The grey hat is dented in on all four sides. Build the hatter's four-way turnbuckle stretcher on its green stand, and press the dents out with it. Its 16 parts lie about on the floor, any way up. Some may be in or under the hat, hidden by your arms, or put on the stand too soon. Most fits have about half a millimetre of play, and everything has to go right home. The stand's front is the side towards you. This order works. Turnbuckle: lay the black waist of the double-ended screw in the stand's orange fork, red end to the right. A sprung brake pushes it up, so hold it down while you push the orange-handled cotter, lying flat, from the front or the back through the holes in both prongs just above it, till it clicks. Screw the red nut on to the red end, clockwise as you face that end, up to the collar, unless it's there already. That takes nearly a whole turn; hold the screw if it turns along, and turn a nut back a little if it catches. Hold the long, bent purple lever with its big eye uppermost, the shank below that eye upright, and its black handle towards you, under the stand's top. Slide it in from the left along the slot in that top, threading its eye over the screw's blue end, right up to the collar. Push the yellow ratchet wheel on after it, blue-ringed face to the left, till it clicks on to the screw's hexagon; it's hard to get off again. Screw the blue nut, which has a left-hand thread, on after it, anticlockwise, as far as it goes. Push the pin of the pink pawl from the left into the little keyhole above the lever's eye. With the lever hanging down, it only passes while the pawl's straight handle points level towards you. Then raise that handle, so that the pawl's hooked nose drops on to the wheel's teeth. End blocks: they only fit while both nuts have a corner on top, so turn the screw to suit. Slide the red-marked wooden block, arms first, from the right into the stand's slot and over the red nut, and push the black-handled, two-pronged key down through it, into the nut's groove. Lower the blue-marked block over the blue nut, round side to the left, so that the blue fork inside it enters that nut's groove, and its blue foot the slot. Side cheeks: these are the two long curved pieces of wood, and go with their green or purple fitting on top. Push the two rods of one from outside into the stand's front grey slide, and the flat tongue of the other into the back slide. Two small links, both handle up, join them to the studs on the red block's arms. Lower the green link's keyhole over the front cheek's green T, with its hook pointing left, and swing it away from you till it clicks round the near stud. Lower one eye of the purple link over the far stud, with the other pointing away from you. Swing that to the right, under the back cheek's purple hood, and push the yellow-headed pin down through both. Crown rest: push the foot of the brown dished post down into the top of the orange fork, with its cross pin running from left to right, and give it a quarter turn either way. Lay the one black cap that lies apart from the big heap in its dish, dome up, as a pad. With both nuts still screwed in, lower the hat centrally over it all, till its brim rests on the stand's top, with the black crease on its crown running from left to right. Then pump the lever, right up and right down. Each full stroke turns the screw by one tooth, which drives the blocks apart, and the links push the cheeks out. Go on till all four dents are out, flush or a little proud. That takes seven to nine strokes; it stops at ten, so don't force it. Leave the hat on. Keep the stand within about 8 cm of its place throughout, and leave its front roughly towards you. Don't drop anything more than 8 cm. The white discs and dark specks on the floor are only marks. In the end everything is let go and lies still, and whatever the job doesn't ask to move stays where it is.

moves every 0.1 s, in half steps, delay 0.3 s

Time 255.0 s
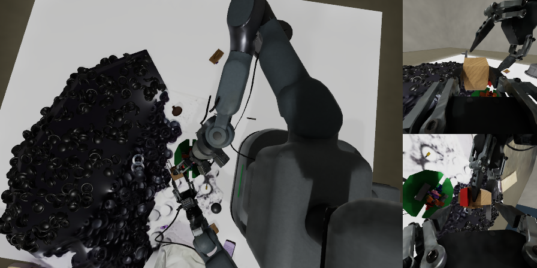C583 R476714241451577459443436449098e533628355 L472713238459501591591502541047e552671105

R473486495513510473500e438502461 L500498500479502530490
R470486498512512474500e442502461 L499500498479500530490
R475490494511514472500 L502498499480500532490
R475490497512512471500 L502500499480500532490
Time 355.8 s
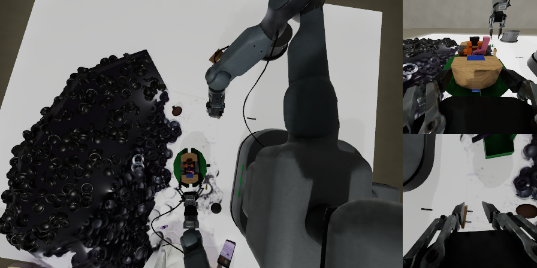C583 R518763309501594467400503505043e568622362 L484758232495526596600501505092e510664110

R523520526504508500500
R518522524503508501500
R524524527504508500500
R518518522503506501500
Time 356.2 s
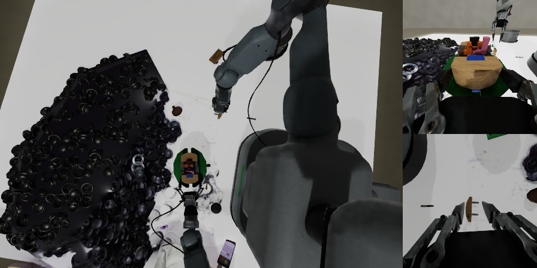C583 R524770317497596471401502514043e570622362 L484758232495526596600501505092e510664110

R515516512502506499500
R510516508
R508516505
R505514504
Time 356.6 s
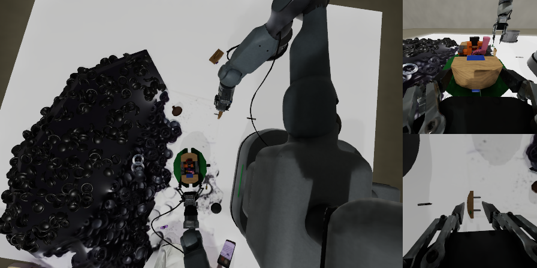C583 R527774321495596474402500519043e570622362 L484758232495526596600501505092e510664110

R508512505500502500500
R507512503501504502500e506510498
R507512503
R504506502
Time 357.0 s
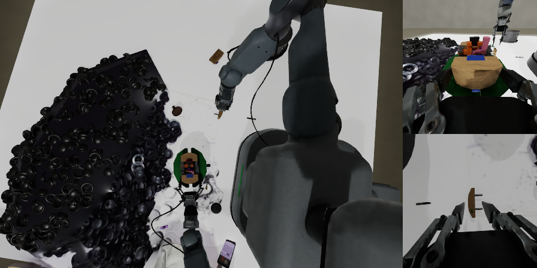C583 R528777322495596474402501520043e569624362 L484758232495526596600501505092e510664110

hold
hold
hold
R497516495500500500489
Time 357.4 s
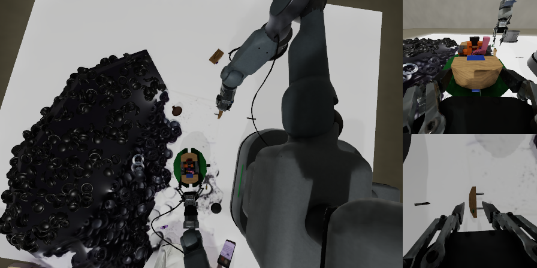C583 R529778323494597475402500522043e570625361 L484758232495526596600501505092e510664110

R497530492500500500489
R499524491500500500492
R505520497
R504520495
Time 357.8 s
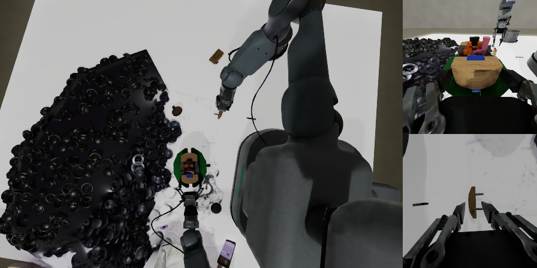C583 R528780322494597475402500522037e569626361 L484758232495526596600501505092e510664110

R503520493
R502518496
R502510499
R504508500
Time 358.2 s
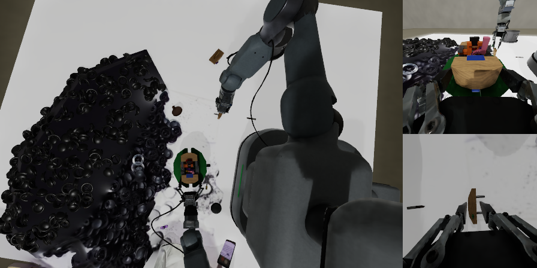C583 R528784321494597475402499522032e566630361 L484758232495526596600501505092e510664110

R503512498
R504514495
R502514496
R503508498
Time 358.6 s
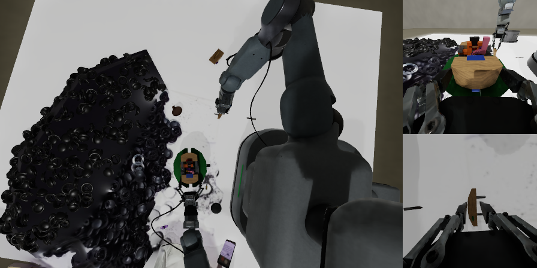C583 R528786321494597475402499522032e565632361 L484758232495526596600501505092e510664110

R503504498499500498468
R502502499499500498468
R502500499499500498478
R503500498500500500478
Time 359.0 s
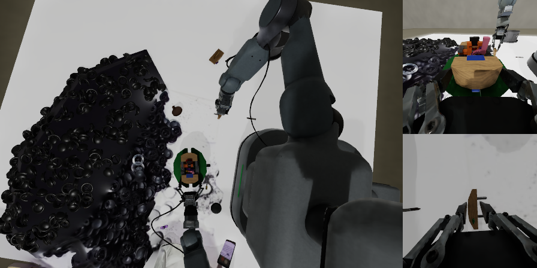C583 R528789320494597475402500522027e564634360 L484758232495526596600501505092e510664110

R503502498500500500478
hold
hold
hold
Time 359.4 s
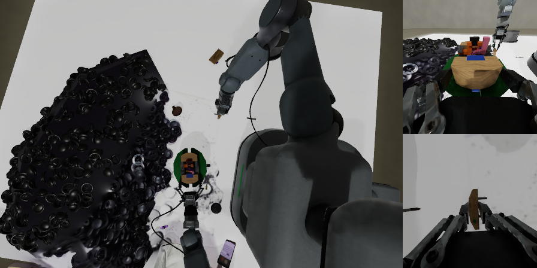C583 R528789320494597474402500522022e564633360 L484758232495526596600501505092e510664110

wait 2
R502472496 L501494476
R501442494 L502486451
R495442473498498501490 L501472438497504499500
R486456448498496501490 L501458445496508498500e525458458
R492474450 L495464465497506499500e526474470
R489480457498496501490 L492460469497506499500
